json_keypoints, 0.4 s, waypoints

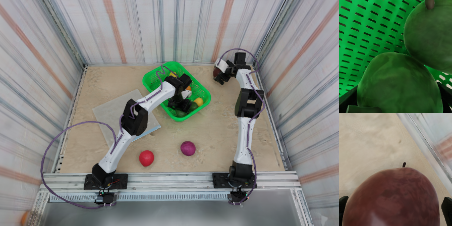R 648 -317 34, 59 36 -72, 76 -56 34, 95. L 372 -67 37, -3 -23 -97, -47 -85 22, 74. Camera -165 3 956, 49 0 -87, -1 -100 0
{"right": {"points": [577.1, -360.4, 120.9, 604.3, -284.5, 14.9, 691.5, -349.4, 53.7]}, "left": {"points": [376.3, -39.1, 153.3, 350.0, -107.2, 47.1, 394.4, -27.0, 26.3]}}

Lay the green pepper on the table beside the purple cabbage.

{"right": {"points": [541.6, -356.5, 245.2, 573.5, -284.1, 138.1, 658.9, -347.3, 183.0]}, "left": {"points": [346.5, -14.9, 277.7, 333.5, -92.3, 176.3, 379.1, -18.0, 153.7]}}
